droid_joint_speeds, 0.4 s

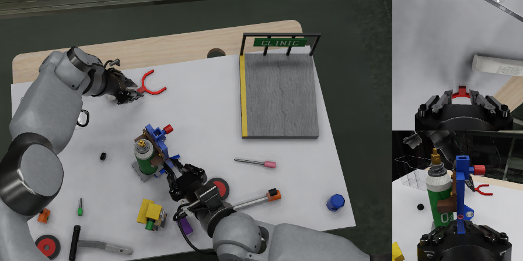R joints -37 56 -38 110 53 -20 41, 485 45 67, 77 41 -50, 46 -89 -1, 12. L joints -25 -79 115 -35 86 -8 -44, 699 95 15, 21 -45 -87, 90 43 0, 30. Camera 107 29 1270, 35 -5 -94, -14 -99 0

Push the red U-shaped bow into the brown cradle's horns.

[0.00, 0.00, 0.00, 0.00, 0.00, 0.00, 0.00, 1.00, 0.07, -0.04, -0.02, 0.11, 0.01, 0.00, -0.03, 1.00]
